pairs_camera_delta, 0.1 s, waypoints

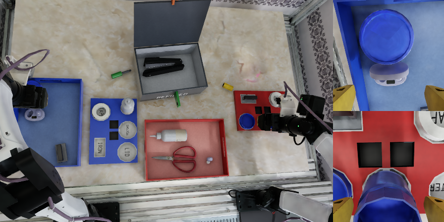R 395 37 914, -18 -8 98, 98 1 18, 71. L -417 -32 722, -19 15 97, 98 4 18, 69. Camera 860, 19 -21 -96

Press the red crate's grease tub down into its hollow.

R: position x=-2 y=+4 z=+9 rotation rx=-1.9 ry=-0.2 rz=-0.7 grip=+1 | L: position x=-2 y=+8 z=-3 rotation rx=-2.1 ry=-0.6 rz=-5.8 grip=+1
